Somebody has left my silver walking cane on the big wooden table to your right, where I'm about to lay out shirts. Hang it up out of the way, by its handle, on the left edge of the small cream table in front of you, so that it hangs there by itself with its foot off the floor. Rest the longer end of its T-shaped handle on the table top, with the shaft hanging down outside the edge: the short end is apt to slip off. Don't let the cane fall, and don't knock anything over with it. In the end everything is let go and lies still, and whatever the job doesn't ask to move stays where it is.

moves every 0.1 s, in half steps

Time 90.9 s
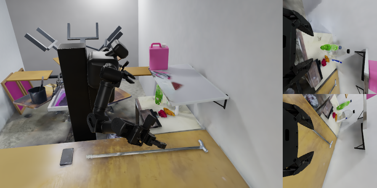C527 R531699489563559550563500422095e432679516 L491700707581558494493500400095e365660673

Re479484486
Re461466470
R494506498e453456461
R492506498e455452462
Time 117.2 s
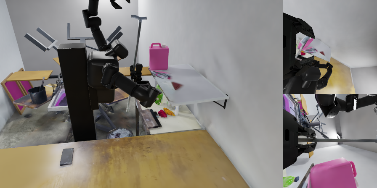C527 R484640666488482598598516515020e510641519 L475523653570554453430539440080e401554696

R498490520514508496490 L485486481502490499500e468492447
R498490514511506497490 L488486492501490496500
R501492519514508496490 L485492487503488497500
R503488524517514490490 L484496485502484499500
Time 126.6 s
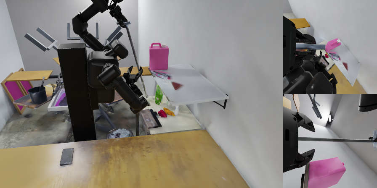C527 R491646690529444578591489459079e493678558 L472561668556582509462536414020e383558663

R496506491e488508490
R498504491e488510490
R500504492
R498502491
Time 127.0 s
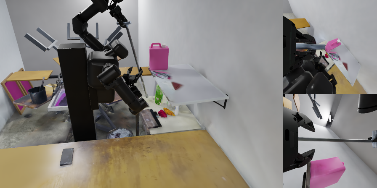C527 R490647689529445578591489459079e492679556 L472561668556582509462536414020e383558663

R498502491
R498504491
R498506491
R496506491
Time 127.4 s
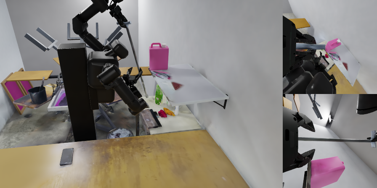C527 R490648687529444578591489459079e491679555 L472561668556582509462536414020e383558663

R496504491
R498504493
R499502496
hold
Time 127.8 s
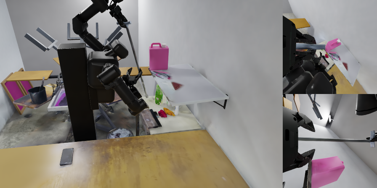C527 R490649686529444578591489459079e491680554 L472561668556582509462536414020e383557664

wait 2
L509498526501500502490
L518496551501500504490
L523506565506498508490
L522516567509500511490
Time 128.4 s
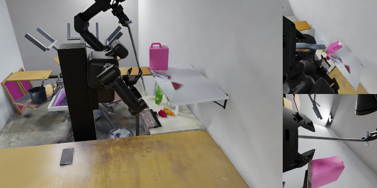C527 R490649686529444578591489459079e491680554 L475561678554583513461538416020e385556668

L524520569513500512490
L515516540506498508490
L514520537498498506490e512494537
L518524553494500505490e514496554
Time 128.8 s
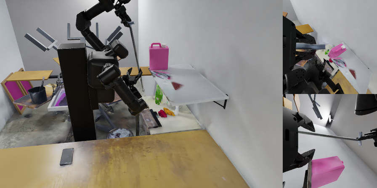C527 R490649686529444578591489459079e491680554 L479564689550585517460540417020e387555674

L525530564494500507490
L516522544496500505490
L517526542494500505490
L520532552490500505490
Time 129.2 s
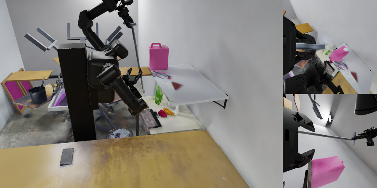C527 R490649686529444578591489459079e491680554 L483568699549586513459536416020e390555682

L521540562490500507490
L515530542493500504490
L515532540493498504490
L520540547491500504490
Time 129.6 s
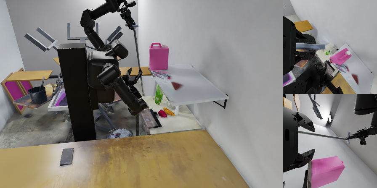C527 R490649686529444578591489459079e491680554 L486574709547588509458531414020e392556690

L521548558490500505490
L514532537494500505490
L513536535494500505490
L515546542493500504490
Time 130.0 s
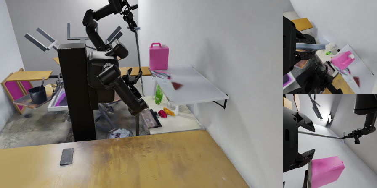C527 R490649686529444578591489459079e491680554 L490581719545589505458527413020e394558698

L518556551490498505490
L512540531493500504490
L510540530494500505490
L512550537493500504490
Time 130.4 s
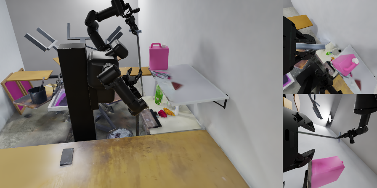C527 R490649686529444578591489459079e491680554 L493589727544590501458522412020e396561705

L516562544493498504490
L509546526493500504490
L508544523493496502490
L511556528493490502490
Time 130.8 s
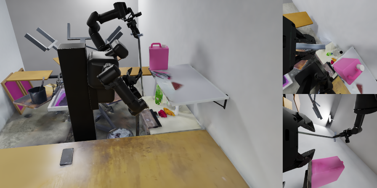C527 R490649686529444578591489459079e491680554 L496599735543590499460518410020e398565712

L511566532491488504490
L507546519493494504490
L507550519493488502490
L510560524494478500490e512526531
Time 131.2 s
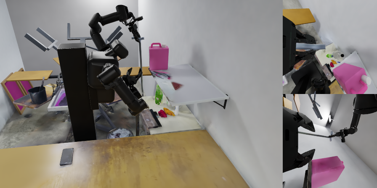C527 R490649686529444578591489459079e491680554 L498609741543590500470515406020e401569717

L508570523491478502490
L509568519489476501490
L509568519490470499490
L507548510494478500490e510500503
